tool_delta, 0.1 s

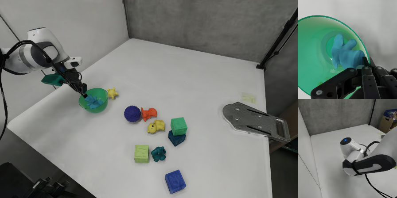R -374 510 514, 19 98 -11, -87 22 45, 4. Camera 584, -3 73 68, 100 4 0

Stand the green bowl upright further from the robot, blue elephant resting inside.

R498498501501499500497
